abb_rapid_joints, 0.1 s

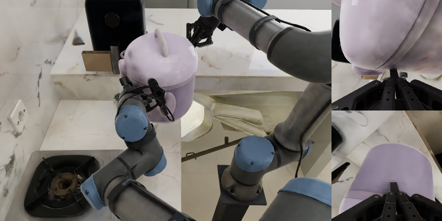R joints -157 -85 -99 -92 131 57, 209 -684 178, 57 34 -74, -72 65 -25, 0. L joints -134 -122 -81 -7 56 88, 405 -469 164, 12 -89 -43, -39 36 -85, 0. Camera 279 197 761, 1 -69 -73, -100 -2 0
T_ROB_R: MoveAbsJ [-156.7,-85.3,-99.5,-91.9,131.4,56.9], vmax, fine, tool0;
T_ROB_R: g_MoveTo 0.1;
T_ROB_L: MoveAbsJ [-133.6,-122.4,-81.5,-7.2,55.6,88.4], vmax, fine, tool0;
T_ROB_L: g_MoveTo 0.2;

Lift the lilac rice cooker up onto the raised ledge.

T_ROB_R: MoveAbsJ [-157.1,-84.8,-98.5,-93.0,131.8,57.0], vmax, fine, tool0;
T_ROB_R: g_MoveTo 0.4;
T_ROB_L: MoveAbsJ [-134.3,-121.8,-80.5,-8.4,54.9,88.4], vmax, fine, tool0;
T_ROB_L: g_MoveTo 0.0;
